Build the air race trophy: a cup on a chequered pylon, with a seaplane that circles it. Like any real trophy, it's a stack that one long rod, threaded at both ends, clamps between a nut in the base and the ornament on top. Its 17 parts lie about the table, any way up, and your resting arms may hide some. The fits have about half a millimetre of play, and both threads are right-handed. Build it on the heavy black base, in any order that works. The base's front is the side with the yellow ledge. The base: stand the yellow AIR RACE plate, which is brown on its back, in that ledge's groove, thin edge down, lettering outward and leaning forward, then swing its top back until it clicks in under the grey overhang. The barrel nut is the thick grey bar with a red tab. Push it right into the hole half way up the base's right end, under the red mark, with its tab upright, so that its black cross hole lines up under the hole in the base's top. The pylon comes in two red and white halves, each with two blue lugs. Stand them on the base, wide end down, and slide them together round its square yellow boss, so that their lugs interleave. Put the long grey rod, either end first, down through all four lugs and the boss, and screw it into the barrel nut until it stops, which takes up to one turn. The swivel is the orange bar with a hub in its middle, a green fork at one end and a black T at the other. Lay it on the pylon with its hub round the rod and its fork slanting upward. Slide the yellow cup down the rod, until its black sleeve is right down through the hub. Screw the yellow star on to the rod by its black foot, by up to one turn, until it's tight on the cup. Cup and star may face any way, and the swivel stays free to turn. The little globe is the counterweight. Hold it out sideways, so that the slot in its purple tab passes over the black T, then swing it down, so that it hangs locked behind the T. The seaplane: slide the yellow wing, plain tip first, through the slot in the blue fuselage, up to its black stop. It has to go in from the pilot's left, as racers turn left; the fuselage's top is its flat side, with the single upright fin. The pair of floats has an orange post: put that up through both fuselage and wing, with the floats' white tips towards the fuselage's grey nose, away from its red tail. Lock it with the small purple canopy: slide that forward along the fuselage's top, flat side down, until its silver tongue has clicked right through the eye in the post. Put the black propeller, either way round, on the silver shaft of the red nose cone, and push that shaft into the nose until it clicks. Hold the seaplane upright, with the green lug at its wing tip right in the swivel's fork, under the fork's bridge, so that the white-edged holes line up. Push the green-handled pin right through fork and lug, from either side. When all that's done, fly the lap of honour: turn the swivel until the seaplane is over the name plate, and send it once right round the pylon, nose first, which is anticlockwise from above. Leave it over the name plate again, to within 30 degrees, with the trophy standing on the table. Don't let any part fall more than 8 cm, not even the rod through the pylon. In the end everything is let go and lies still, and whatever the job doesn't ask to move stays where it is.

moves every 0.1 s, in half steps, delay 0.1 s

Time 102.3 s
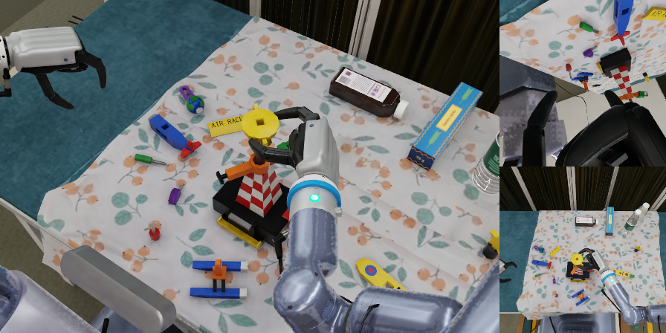C555 R507648369419501559559503581049e554595276 L432665405554567448581475552056e363582366

R502516499
R502516499
R502516499
R502518499
R501516497
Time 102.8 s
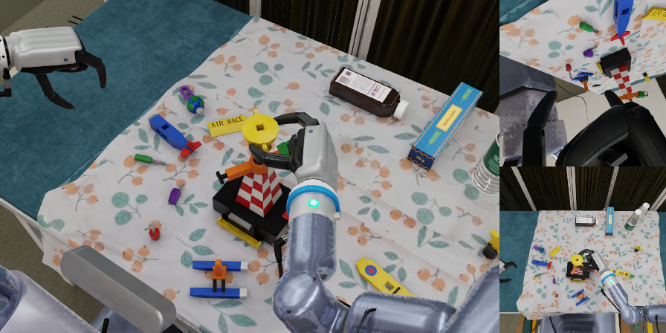C555 R507651369419501559559503581049e553598276 L432665405554567448581475552056e363582366

R501516497
R502516499
R503514498
R502514499
R502516499
